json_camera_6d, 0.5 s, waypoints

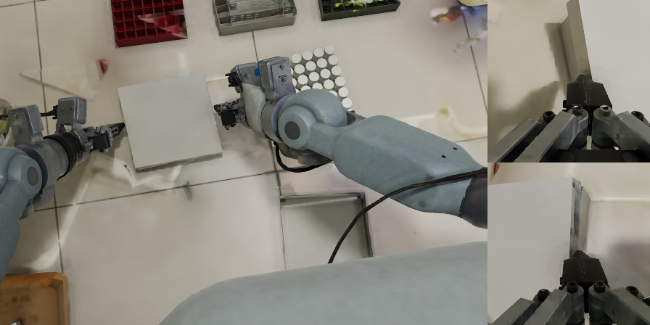R -49 -99 1207, -50 -14 86, 85 -27 45, 0. L -220 -66 1199, 41 -31 86, 89 -5 -45, 0. Camera 1208, 0 -20 -98
{"right": {"position": [-0.049, -0.099, 1.207], "rotation": [-0.172, -0.953, -0.250, 0.851, -0.272, 0.449], "gripper": 0.000}, "left": {"position": [-0.220, -0.066, 1.199], "rotation": [-0.182, -0.949, -0.256, 0.893, -0.050, -0.447], "gripper": 0.000}}

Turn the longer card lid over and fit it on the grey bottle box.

{"right": {"position": [-0.054, -0.103, 1.214], "rotation": [-0.185, -0.968, -0.168, 0.855, -0.243, 0.459], "gripper": 0.000}, "left": {"position": [-0.219, -0.072, 1.207], "rotation": [-0.185, -0.967, -0.177, 0.884, -0.085, -0.460], "gripper": 0.000}}
